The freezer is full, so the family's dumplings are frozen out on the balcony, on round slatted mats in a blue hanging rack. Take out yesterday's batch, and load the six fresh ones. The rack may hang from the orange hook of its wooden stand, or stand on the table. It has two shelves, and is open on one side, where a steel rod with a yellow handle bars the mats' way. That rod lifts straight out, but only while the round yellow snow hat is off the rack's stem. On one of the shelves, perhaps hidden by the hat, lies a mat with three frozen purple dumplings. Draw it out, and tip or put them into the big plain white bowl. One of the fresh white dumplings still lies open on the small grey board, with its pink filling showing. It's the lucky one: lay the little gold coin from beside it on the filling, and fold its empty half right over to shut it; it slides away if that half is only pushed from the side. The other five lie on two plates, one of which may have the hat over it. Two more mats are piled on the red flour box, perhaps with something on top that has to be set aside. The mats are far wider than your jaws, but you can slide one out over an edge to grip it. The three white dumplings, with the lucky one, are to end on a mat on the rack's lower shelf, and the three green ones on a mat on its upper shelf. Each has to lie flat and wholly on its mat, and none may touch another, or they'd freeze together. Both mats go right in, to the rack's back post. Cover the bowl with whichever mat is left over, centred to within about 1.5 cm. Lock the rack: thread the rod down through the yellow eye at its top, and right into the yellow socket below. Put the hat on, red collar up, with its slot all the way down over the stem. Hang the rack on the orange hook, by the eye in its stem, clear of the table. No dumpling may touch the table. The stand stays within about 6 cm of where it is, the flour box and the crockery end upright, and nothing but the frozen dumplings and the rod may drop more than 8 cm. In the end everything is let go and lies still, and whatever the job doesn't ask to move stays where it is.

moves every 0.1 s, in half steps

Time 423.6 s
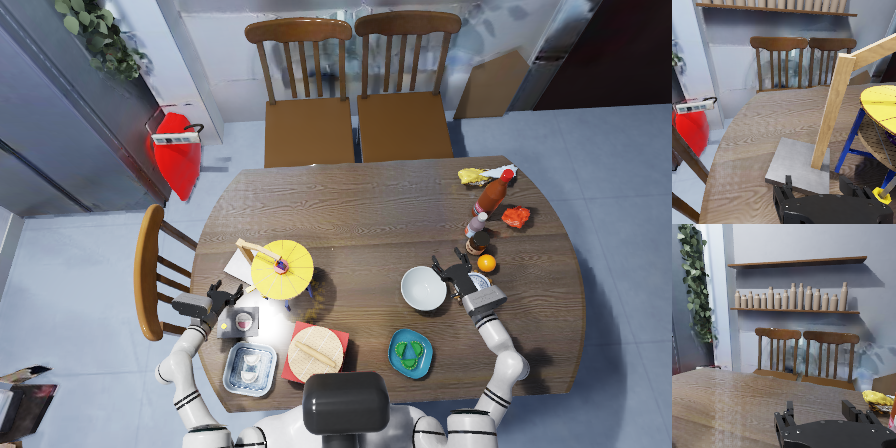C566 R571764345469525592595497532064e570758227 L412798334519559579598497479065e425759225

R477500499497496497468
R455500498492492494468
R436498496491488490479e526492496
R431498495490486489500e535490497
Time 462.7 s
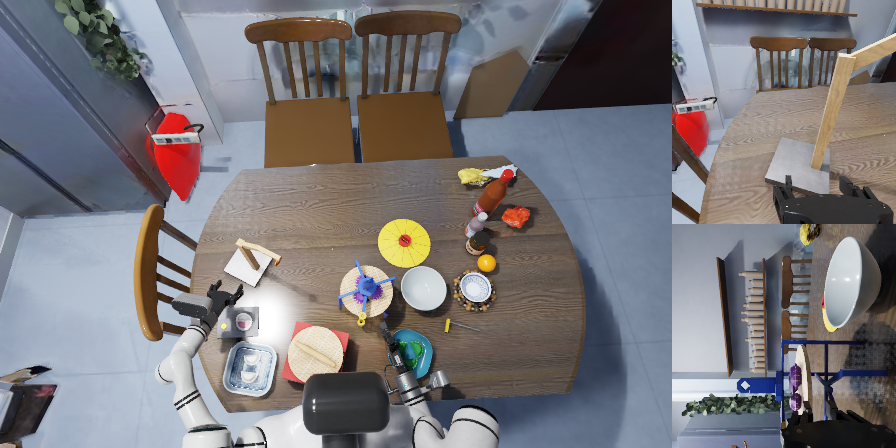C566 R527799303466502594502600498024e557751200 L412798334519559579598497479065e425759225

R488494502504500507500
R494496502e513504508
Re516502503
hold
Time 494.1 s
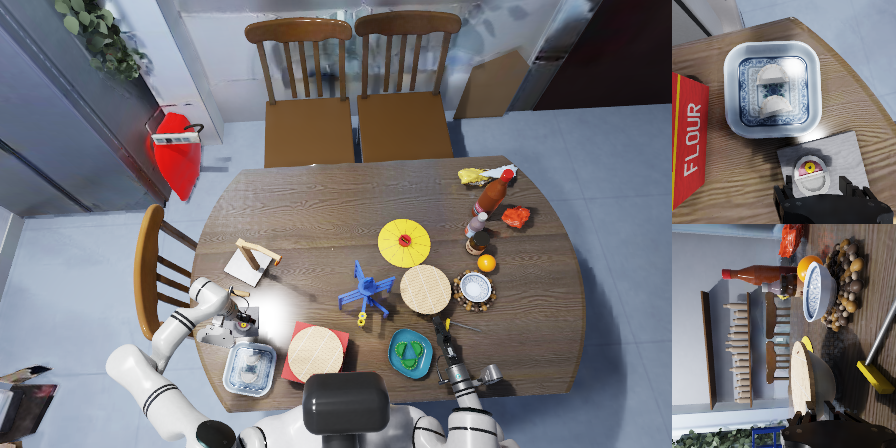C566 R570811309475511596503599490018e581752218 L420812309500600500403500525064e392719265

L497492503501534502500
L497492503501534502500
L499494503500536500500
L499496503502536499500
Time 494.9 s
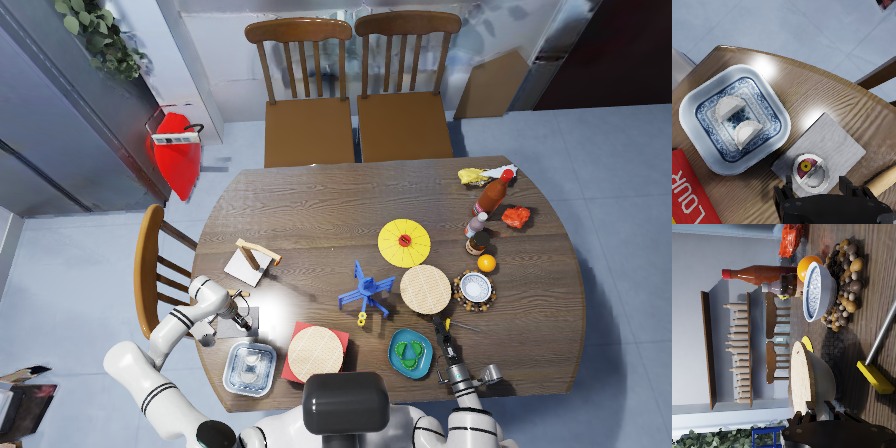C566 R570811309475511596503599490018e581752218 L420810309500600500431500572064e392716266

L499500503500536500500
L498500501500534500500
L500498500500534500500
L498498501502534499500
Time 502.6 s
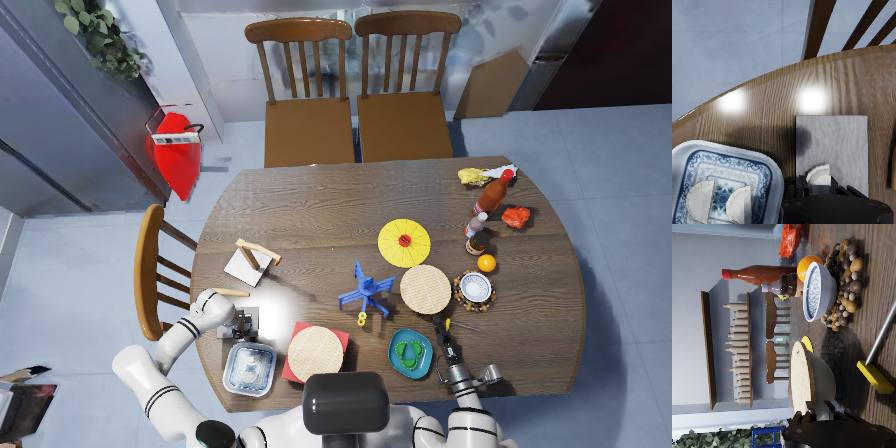C566 R570811309475511596503599490018e581752218 L420823305499600500497500600030e393722264

L504502499500500500489
L504488499
L504476499
L501458502
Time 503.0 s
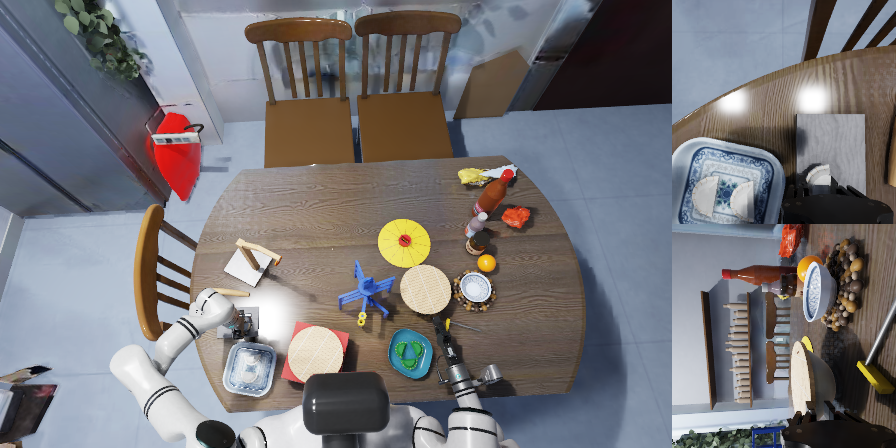C566 R570811309475511596503599490018e581752218 L420821304499600500497500600030e392721264

L499448503
L499458503
L499470503
L500486500
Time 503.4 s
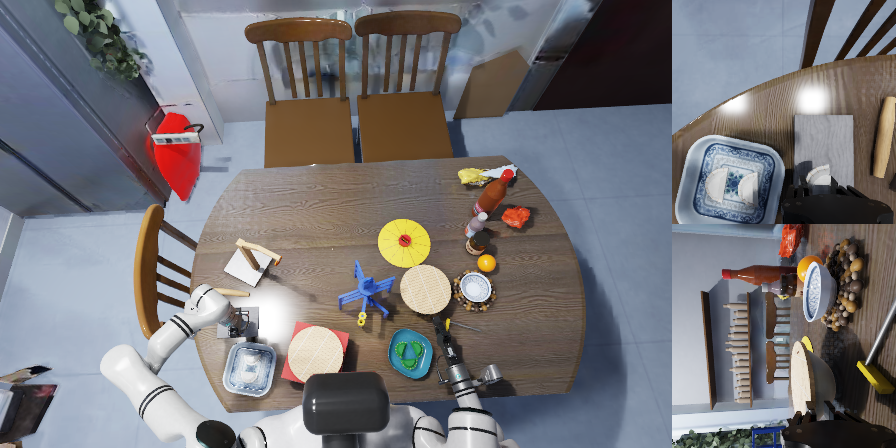C566 R570811309475511596503599490018e581752218 L420813304499600500497500600030e390716264

L501494502
hold
hold
L520488496499504498490
L535476491499510498490
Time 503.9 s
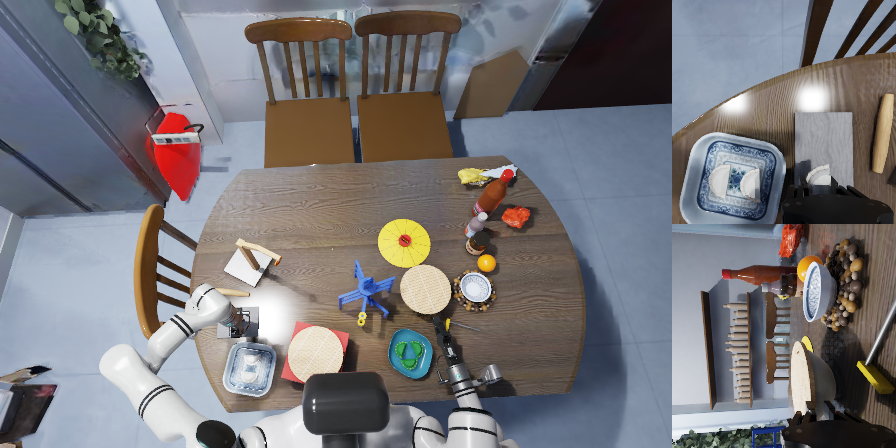C566 R570811309475511596503599490018e581752218 L422810303500600500499500600030e391715265

L558460485502516499490
L571448479500522500490
L581444478500526500490
L586444479500524500490
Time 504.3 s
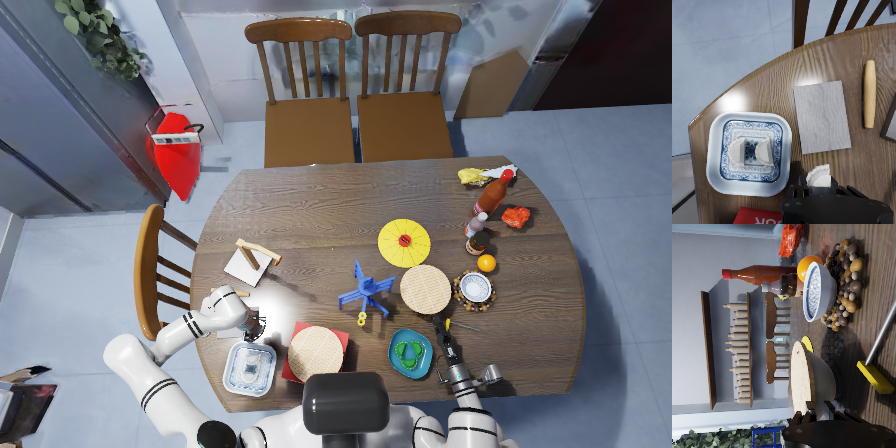C566 R570811309475511596503599490018e581752218 L437800299499600500513500599030e394712270

L582460480500524500490
L572474481502522499490
L567480478499520498490
L569488480499522498490
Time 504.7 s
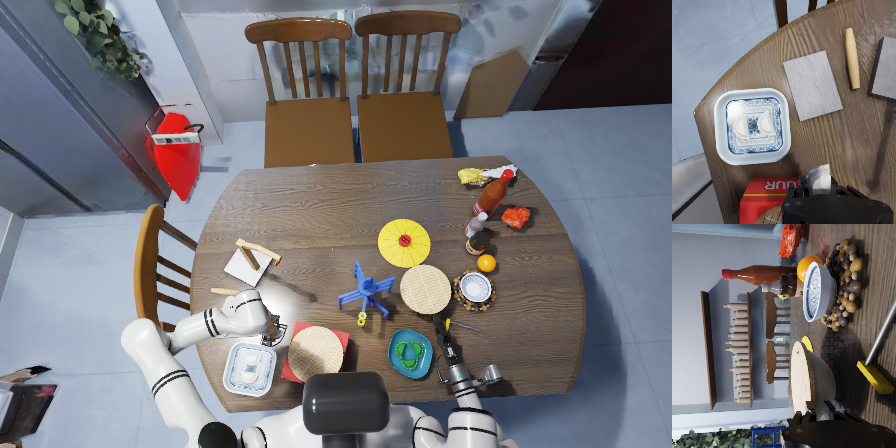C566 R570811309475511596503599490018e581752218 L451794295500600500528500596030e402711278

L571494479500522500490
L570496477500520500490
L571498479500522500490
L571500479500522500490
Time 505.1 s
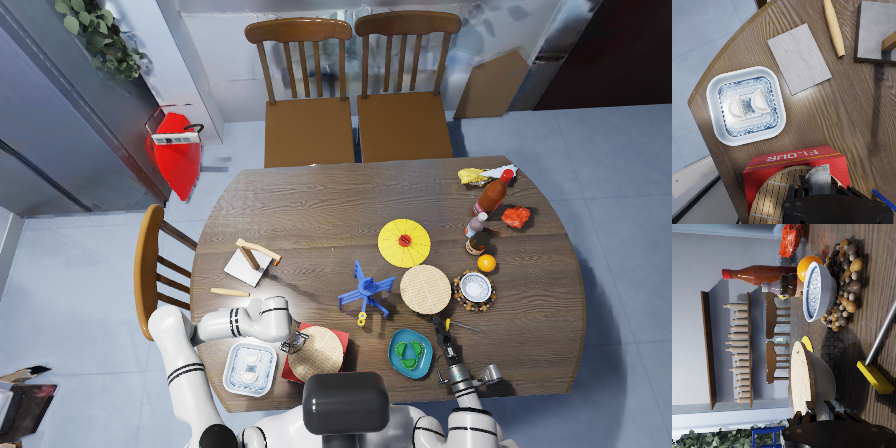C566 R570811309475511596503599490018e581752218 L465794291500600500541500591030e413713284

L558502483499516498490e552516517
L532518490499510498490e529524505
L517532494
L509528495
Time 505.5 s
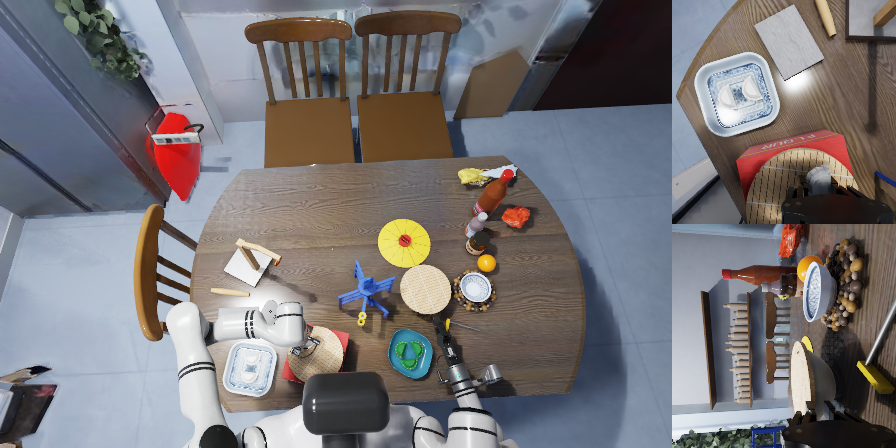C566 R570811309475511596503599490018e581752218 L471797289500600500547500588030e419716285

L505518496
L501510497500502500514
L501504497500502500513
L502502499500500500510
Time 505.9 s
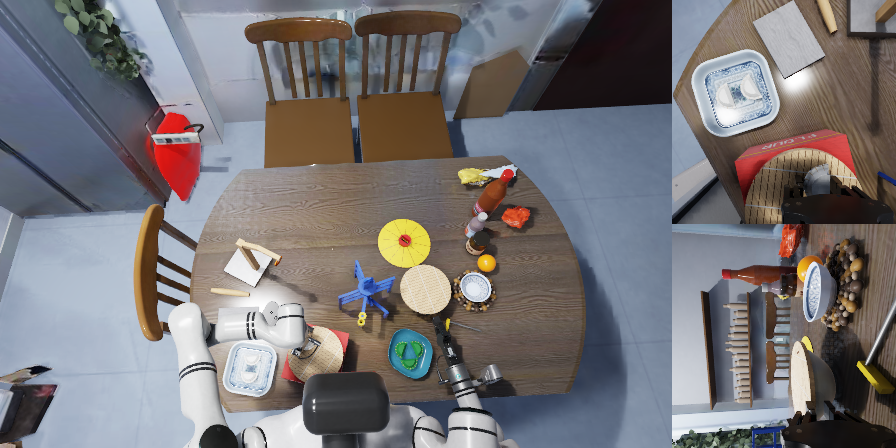C566 R570811309475511596503599490018e581752218 L471799289500600500547500588041e419717285

hold
hold
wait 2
L502482499
L502462499
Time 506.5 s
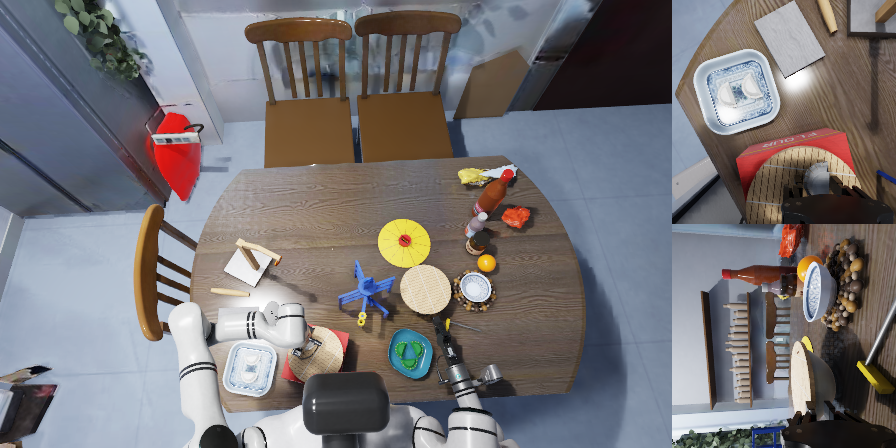C566 R570811309475511596503599490018e581752218 L472797289500600500547500588042e419716286

L499458503
L496466501
L498482501
L500494500
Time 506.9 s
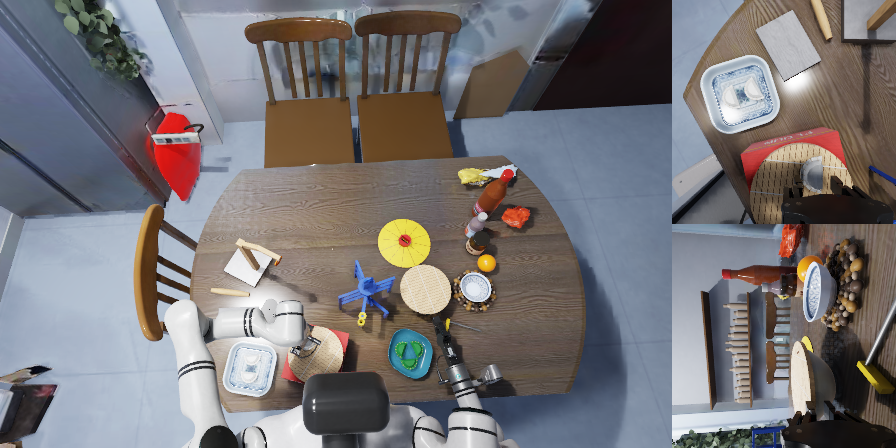C566 R570811309475511596503599490018e581752218 L472791289500600500547500588042e419713287

hold
hold
L480498492499496496500
L461498483497492490500
L441502479494488489500
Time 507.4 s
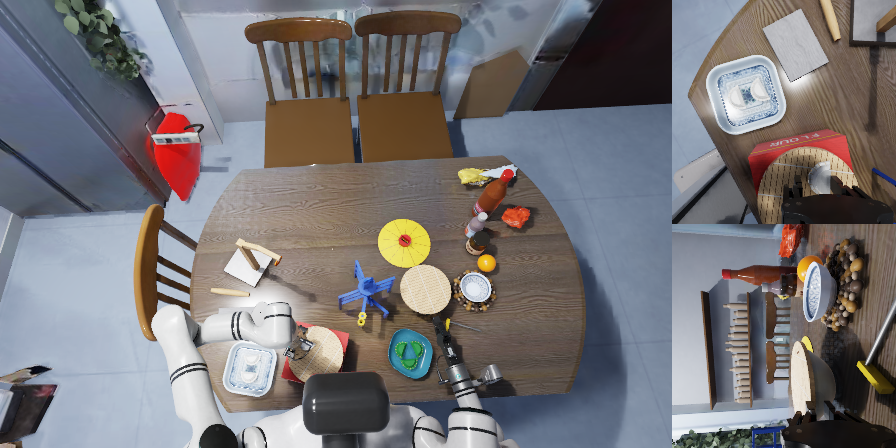C566 R570811309475511596503599490018e581752218 L467791286505600499544499590042e411713282

L431502476494486487500
L431502476496484487500
L431510474496484487500
L432516472496484487500
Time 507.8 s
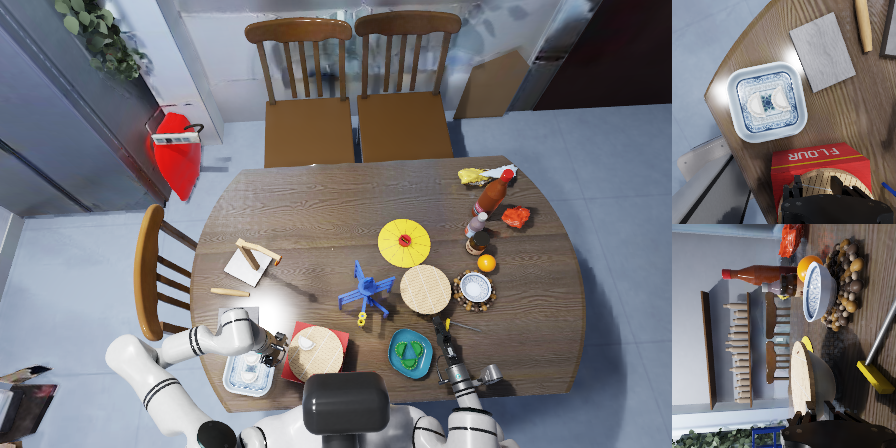C566 R570811309475511596503599490018e581752218 L454792282516599497536497593042e393714267

L430518472494482487500
L432524472494484487500
L434530473494484487500
L436532472494482487500
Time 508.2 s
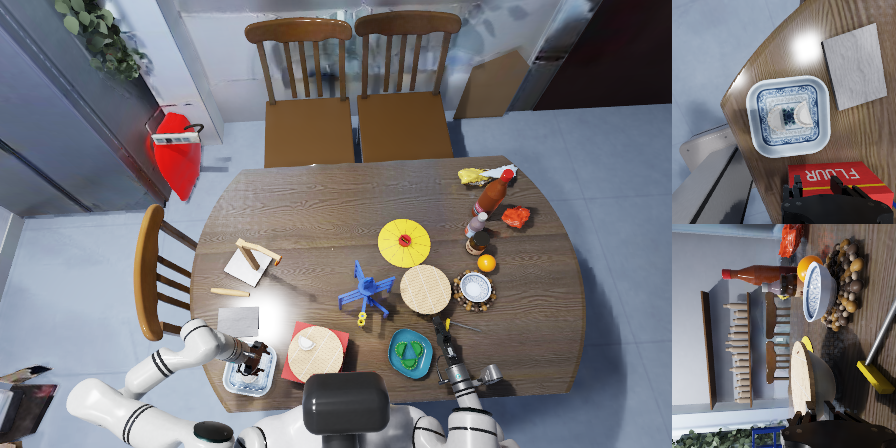C566 R570811309475511596503599490018e581752218 L441797276526596495528497596042e381713247

L439538474494482489500
L441542473494484489500
L450538476494486489500
L467524483496490493500
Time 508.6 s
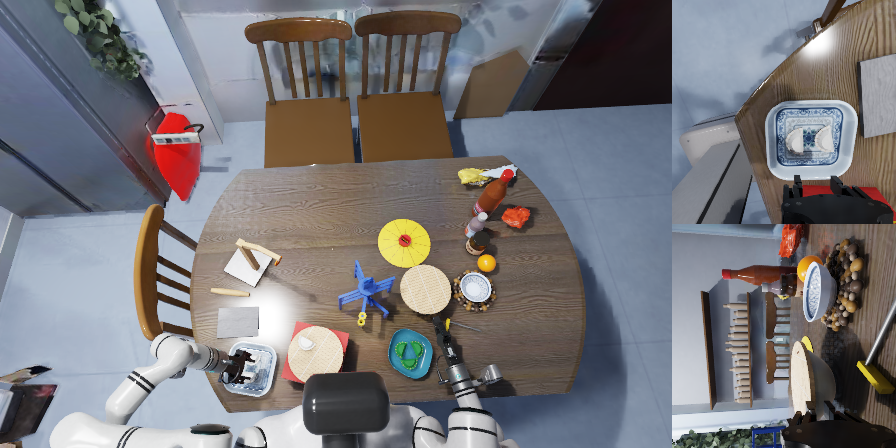C566 R570811309475511596503599490018e581752218 L431805272534594495519499598042e378713232

L475520489498492494500e503514470
L476520491498494494500e503516472
L479522486496494495500
L484516490498494494500
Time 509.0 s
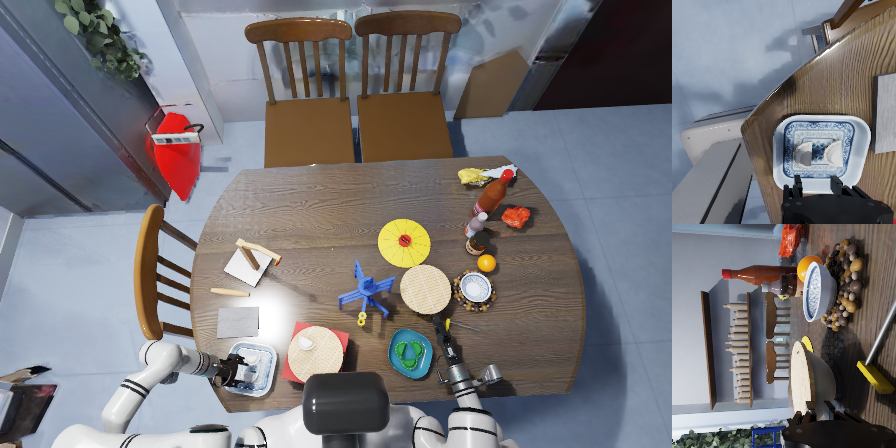C566 R570811309475511596503599490018e581752218 L426808270537593495516499599042e379715228

L487512494499494496500
L490510495
L491510497499498496500
L491508497
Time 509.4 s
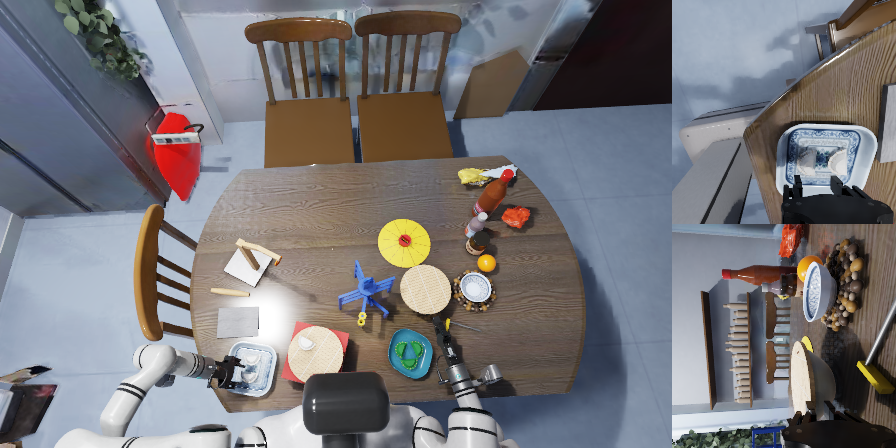C566 R570811309475511596503599490018e581752218 L423811269539592495513500599042e379716226

L492508494499496498500
L492508494499496498500
L494506496
hold
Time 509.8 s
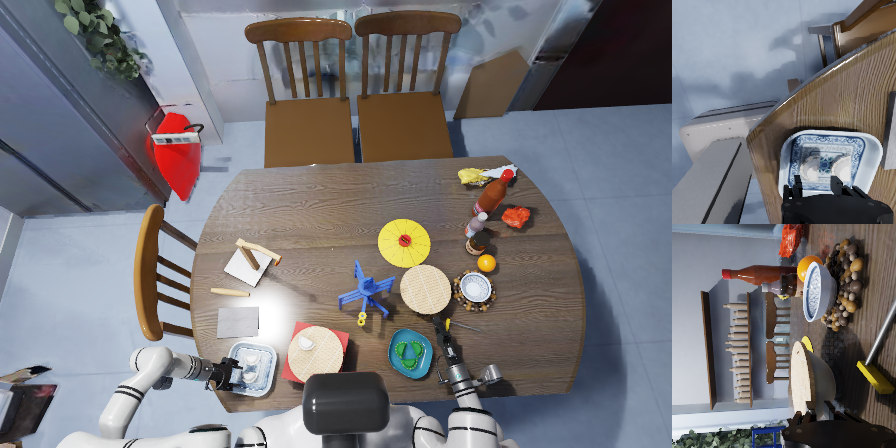C566 R570811309475511596503599490018e581752218 L422812268540592495512500599042e379717225

hold
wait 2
L509518501
L517536501
L523546499
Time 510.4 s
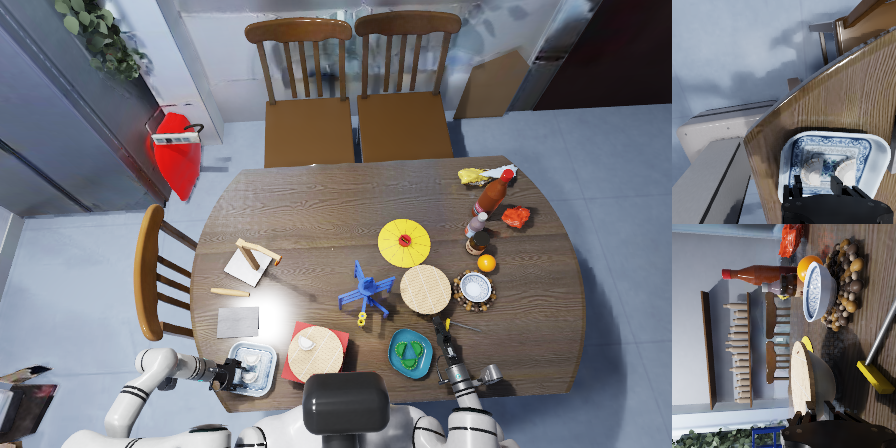C566 R570811309475511596503599490018e581752218 L424817268540592495511500599042e380720225

L523548501501498497500
L519536500
L512524498
L504512499500500500476
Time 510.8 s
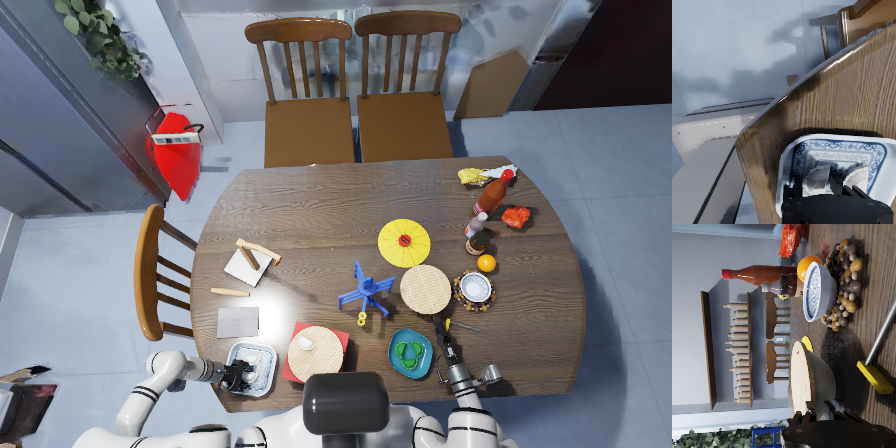C566 R570811309475511596503599490018e581752218 L427824268541591496510499599038e383725225

L502504499500500500476
L500500500501500502485
L500500500499500503489
L500500500500502500489
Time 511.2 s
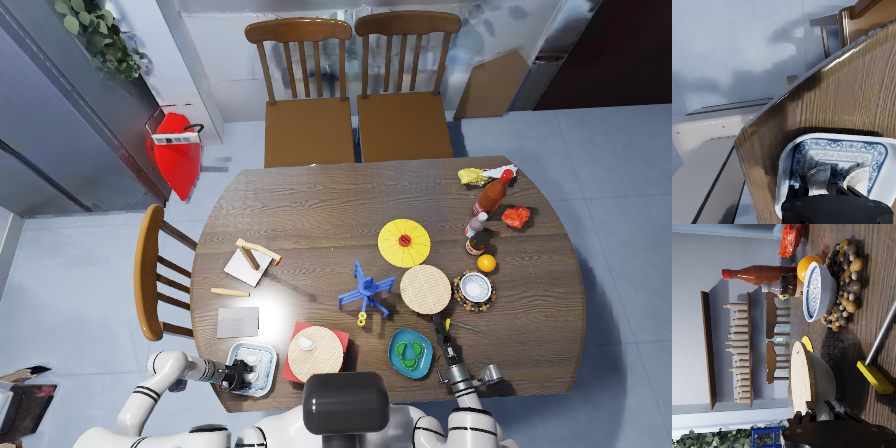C566 R570811309475511596503599490018e581752218 L427824268541591496510500600029e383725225

L497500499500502500489
L497488499
L499476498
L497460499
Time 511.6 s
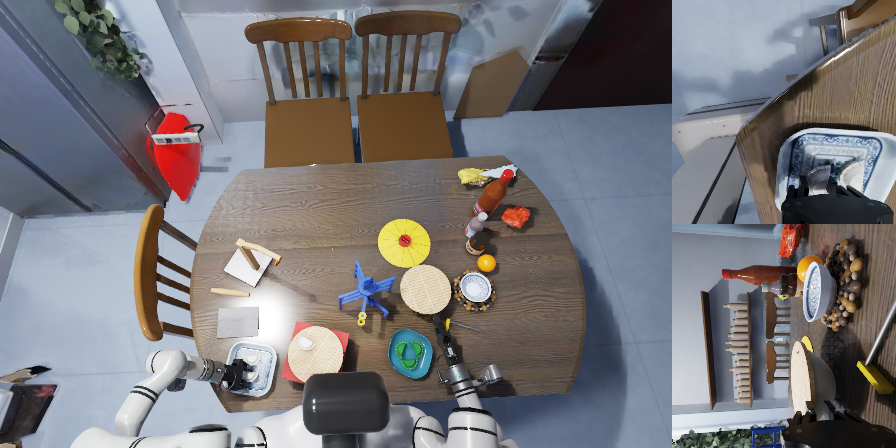C566 R570811309475511596503599490018e581752218 L427820268541591496510499599029e382723225

L497450497
L495458497
L495470497
L495486497
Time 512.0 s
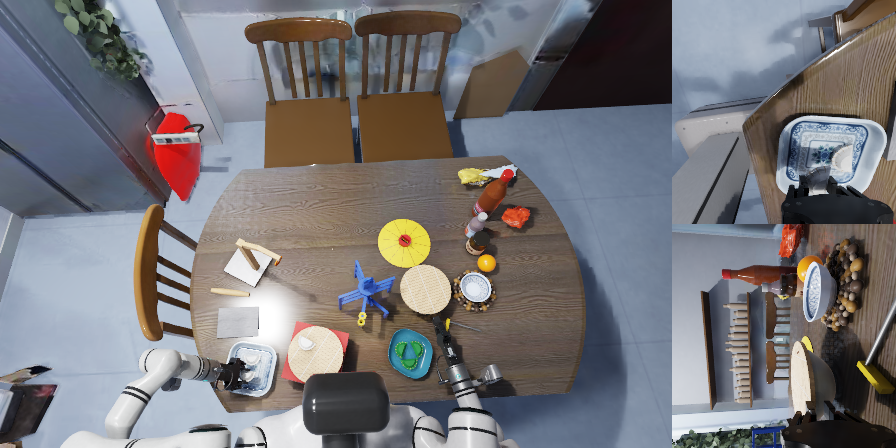C566 R570811309475511596503599490018e581752218 L427813268541591496510499599029e380719225

L497496499
hold
hold
L517484501500504500490
L537468503500506500490
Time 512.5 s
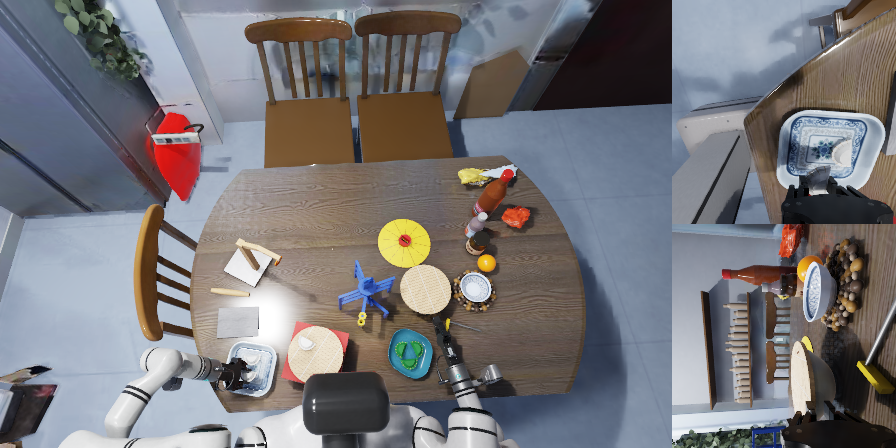C566 R570811309475511596503599490018e581752218 L430810268541591496511500599029e380718226

L561448507500512500490
L578434508501514502490
L590434511503518501490
L592438510503518501490
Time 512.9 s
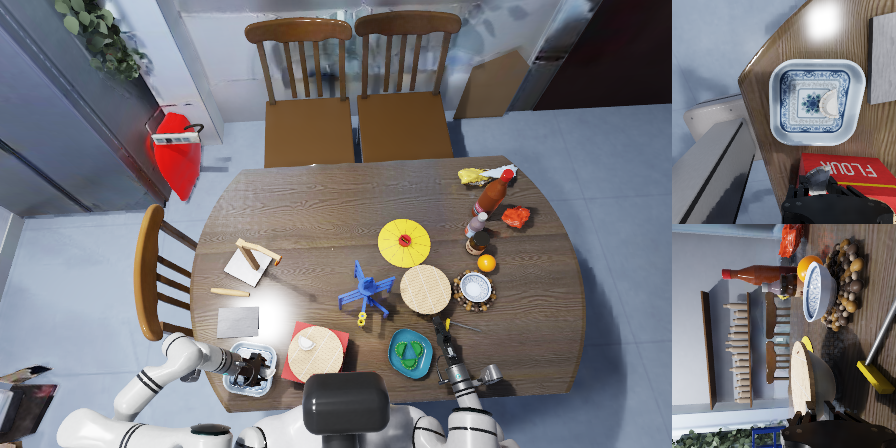C566 R570811309475511596503599490018e581752218 L447798269540591492519501598029e380716237

L585458510502516499490
L575478509502516499490
L572486508502514499490
L552488506502512499490e529524550
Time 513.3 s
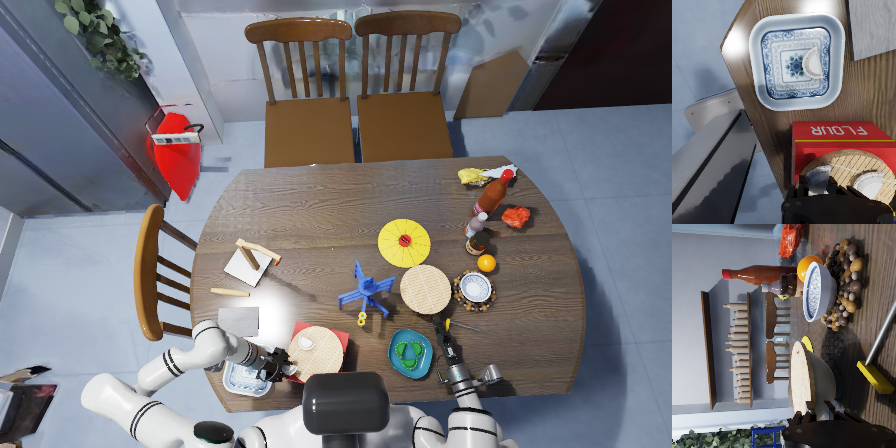C566 R570811309475511596503599490018e581752218 L461793271539591489527500596030e385720253

L550494505502510499490
L563500505502510499490
L574498508502514499490
L546498504500508500490
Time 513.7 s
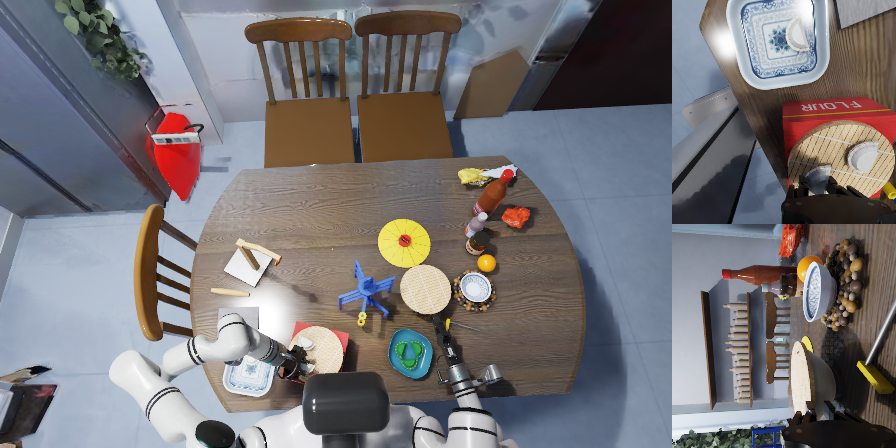C566 R570811309475511596503599490018e581752218 L473792272539591486533500594030e393724263

L528514503502506499490
L521532501
L520520502
L509512501
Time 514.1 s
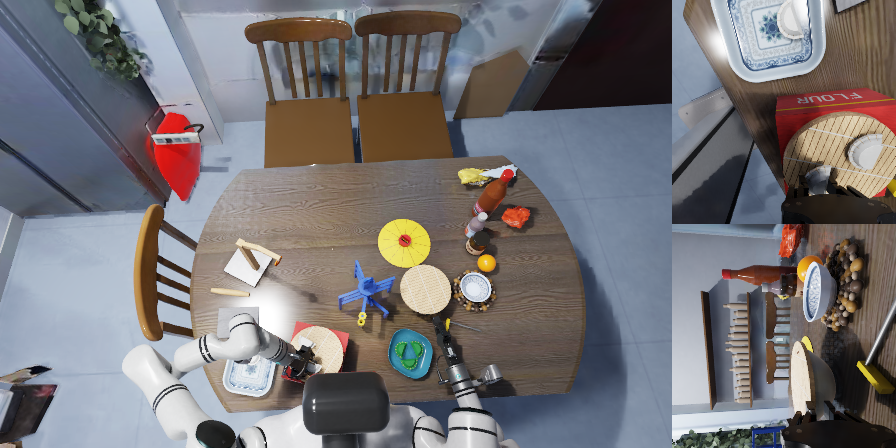C566 R570811309475511596503599490018e581752218 L477796272538591486535499594030e397727265

L501514502
L500510500498502501514
L500504500498500501513
L502500499500500500510
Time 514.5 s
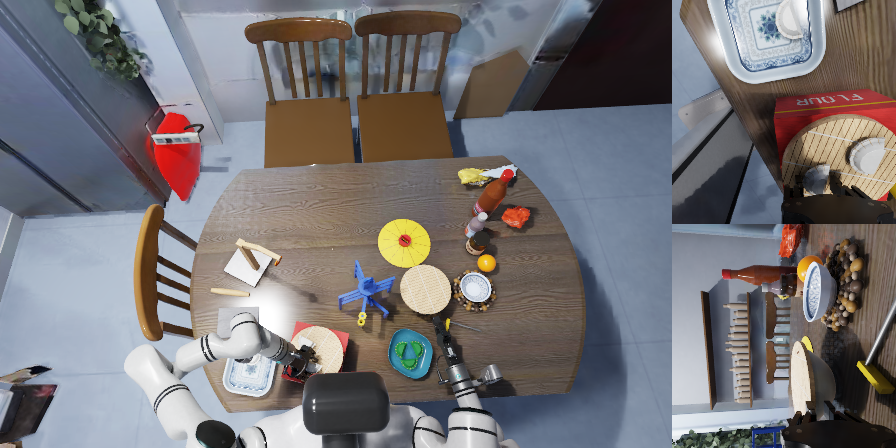C566 R570811309475511596503599490018e581752218 L477798273538591486535500594040e398728265

hold
hold
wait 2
L499482498
L499462498
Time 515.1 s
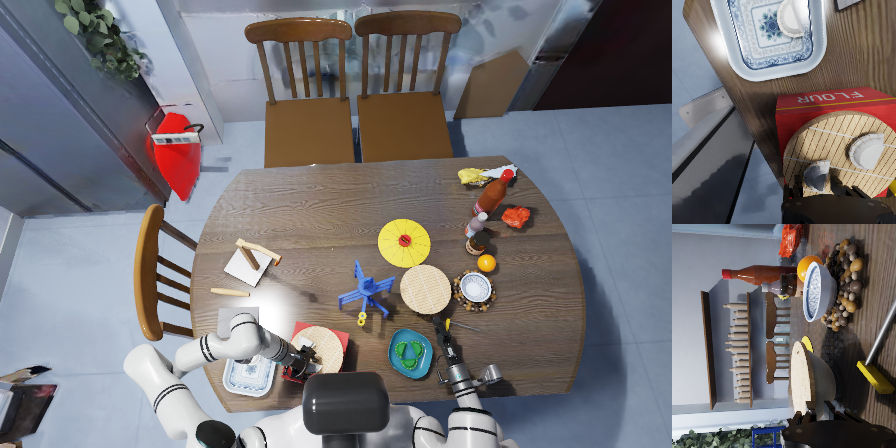C566 R570811309475511596503599490018e581752218 L477795272538591485535500594042e397727266

L499460503
L497466503
L496482501
L496494501
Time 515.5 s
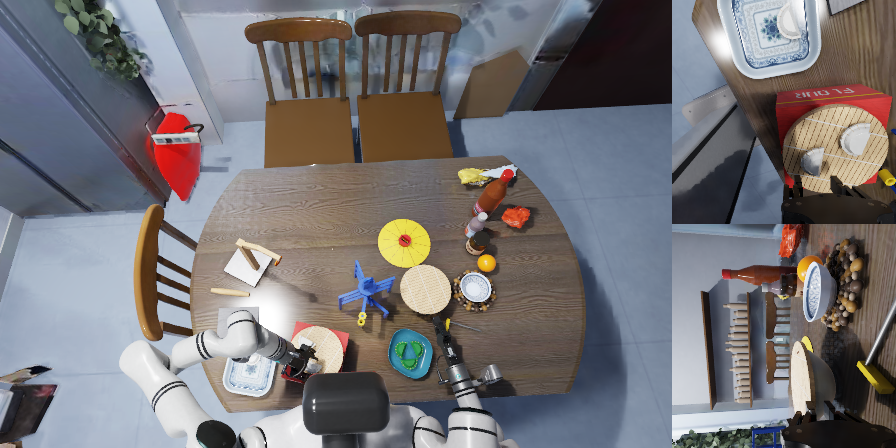C566 R570811309475511596503599490018e581752218 L477790272538591486536500593042e397723267

hold
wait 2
L480500504501496504500
L463500508501492510500
L440504511502486514500
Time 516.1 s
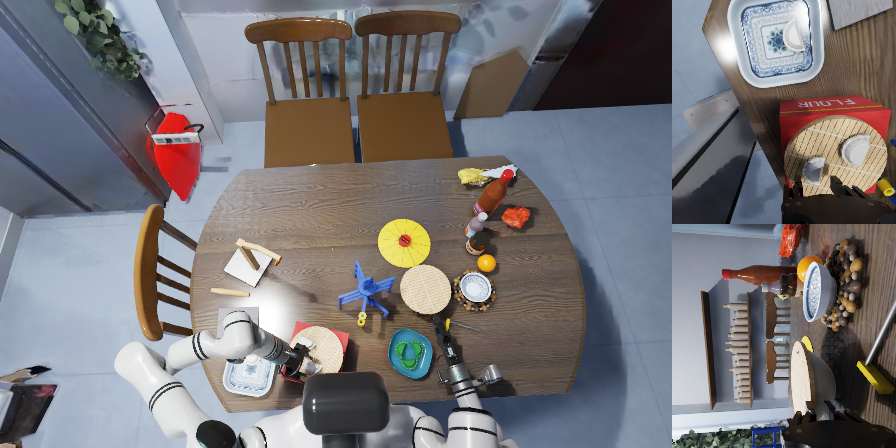C566 R570811309475511596503599490018e581752218 L472790273535593488532501595042e395722266

L430504512503484516500
L436506510503486516500
L439512512503488516500
L433518513503486516500
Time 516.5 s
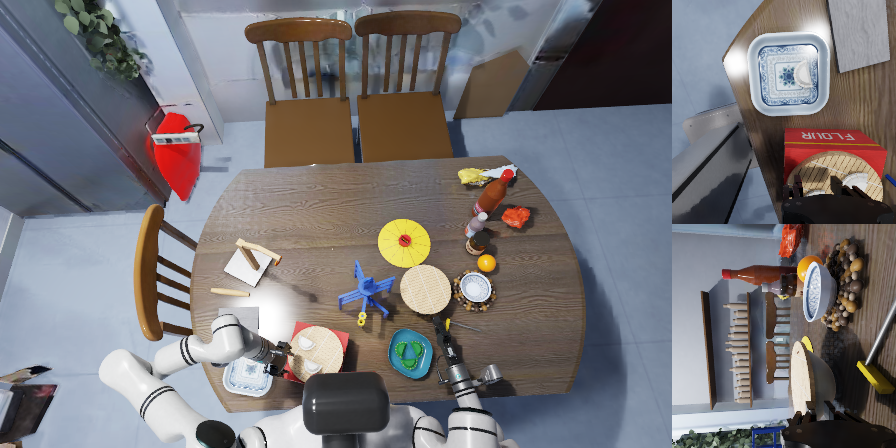C566 R570811309475511596503599490018e581752218 L459792276525596493522502598042e390718263

L434520511503484516500
L437526508503486516500
L435534508501486516500
L440532509501486515500
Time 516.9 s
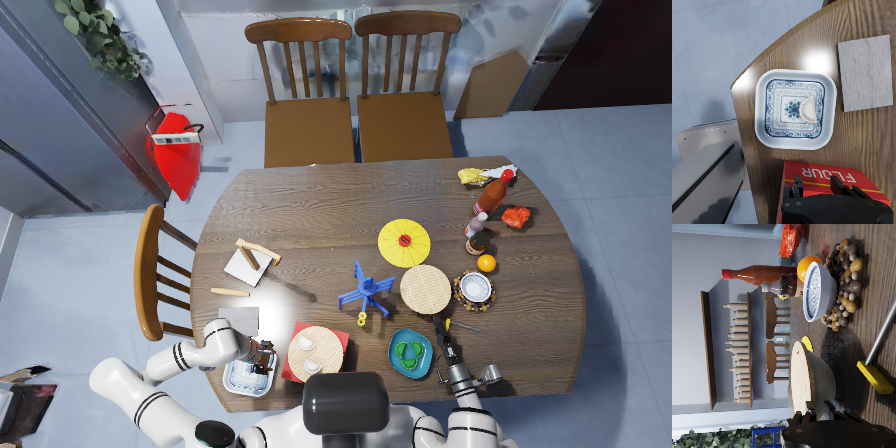C566 R570811309475511596503599490018e581752218 L448796277516599496513502599042e387717258

L444538510502488512500
L448544508502488512500
L451540505502488512500
L473524502502492506500
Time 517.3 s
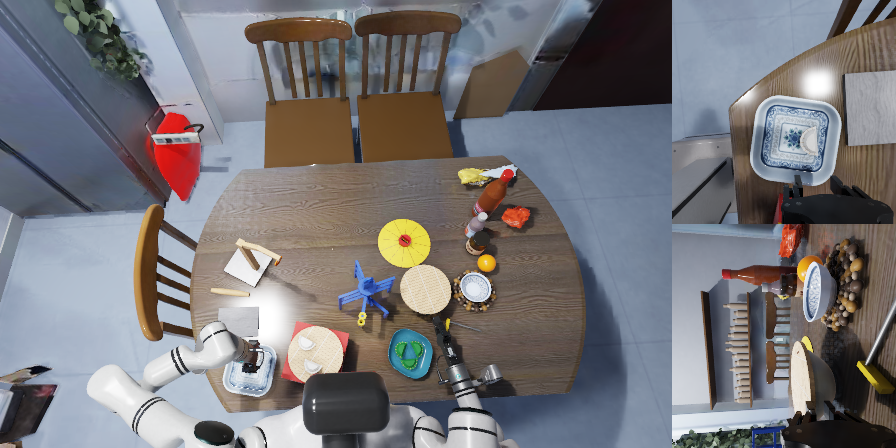C566 R570811309475511596503599490018e581752218 L436805279507600499504501600042e386719254

L480522502501494504500
L478524503500494506500
L478522503500496506500
L484518503501496504500
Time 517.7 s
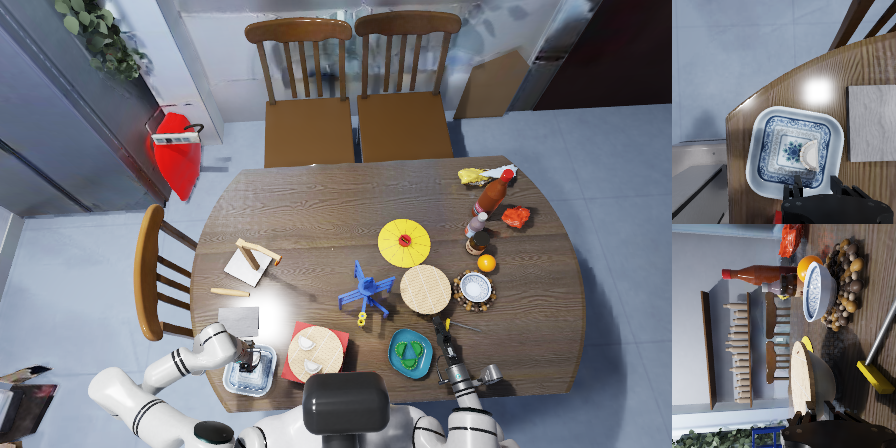C566 R570811309475511596503599490018e581752218 L432809280503600500500500600042e386720253

L486514502
L489512499499496503500
L487512500
L490510501501498502500
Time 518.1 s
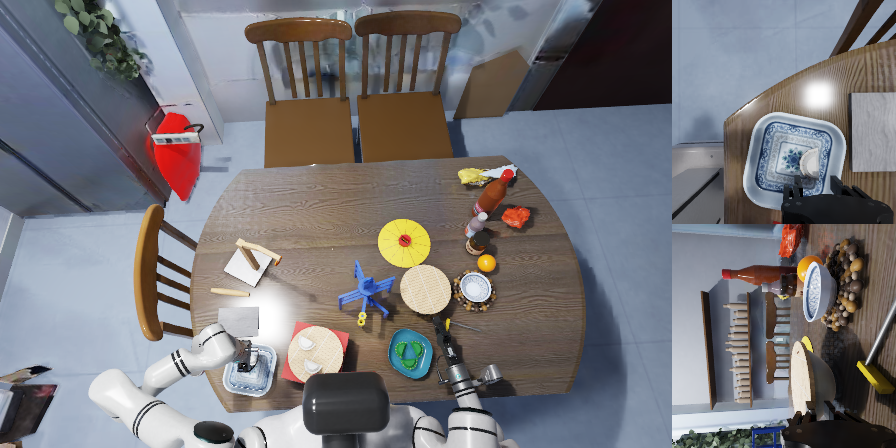C566 R570811309475511596503599490018e581752218 L429811280501600500498500600042e385721252

L490510501
L492510501501498502500
L494506500
L497504499
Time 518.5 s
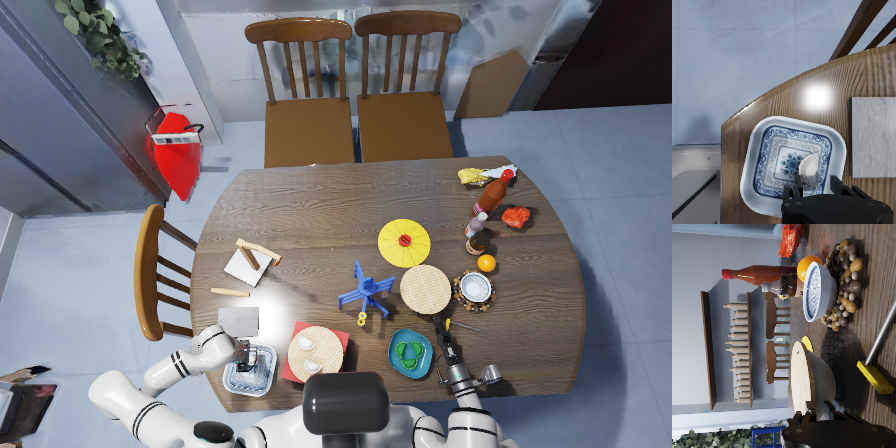C566 R570811309475511596503599490018e581752218 L428812281501600501497499600042e385721251

hold
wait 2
L502516499498492501500
L504528501498482501500
L506546500500484500500
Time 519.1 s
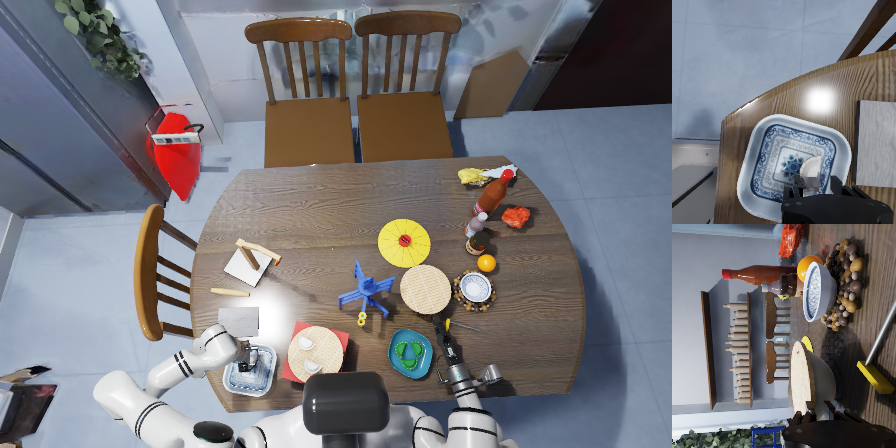C566 R570811309475511596503599490018e581752218 L428816281500600500489500599042e387724251

L506560498500490500500
L505538496
L506520498
L503520501
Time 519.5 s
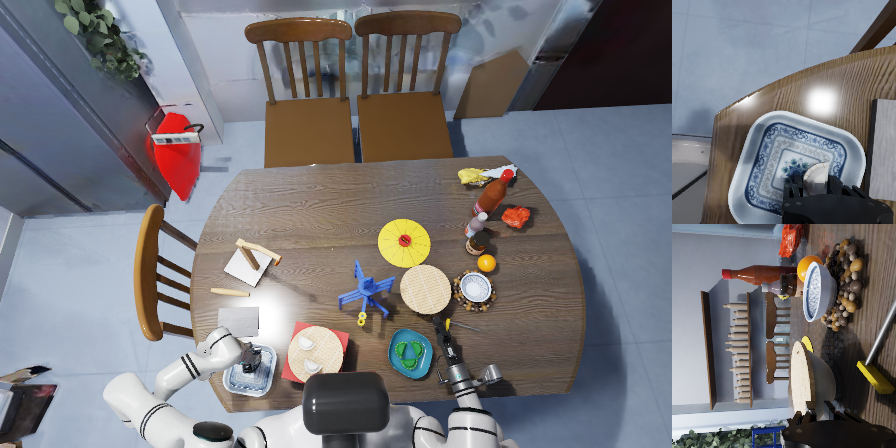C566 R570811309475511596503599490018e581752218 L428824281500600500486500599042e389729249

L502514499500500500476
L502504499500500500476
L500502500500500500485
L500500500500500500489
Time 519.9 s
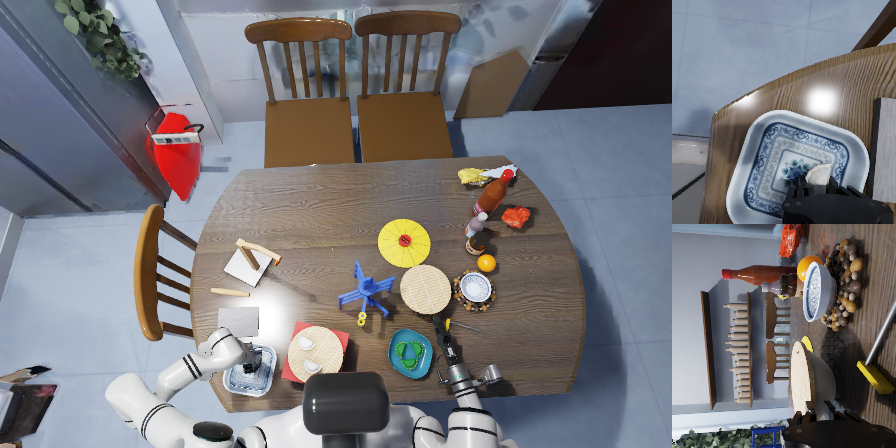C566 R570811309475511596503599490018e581752218 L429825281500600500486500599030e389729249

L500500500500500500489
L500500500500500500489
L500488500
L500476500
L499458503
L499448503
